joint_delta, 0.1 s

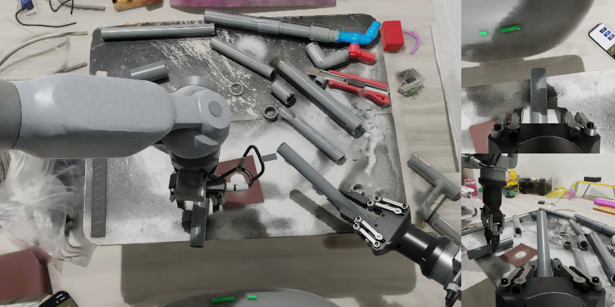R joints -101 57 45 120 20 -5 -43, 339 -170 101, 63 70 -34, 75 -67 0, 21. L joints -42 -71 104 -99 1 -23 51, 348 65 22, -17 3 -98, 12 99 1, 49. Camera 124 18 986, 32 -2 -95, -5 -100 0

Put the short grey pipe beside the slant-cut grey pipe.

R500500500500500500500479 L509503500505510500494459
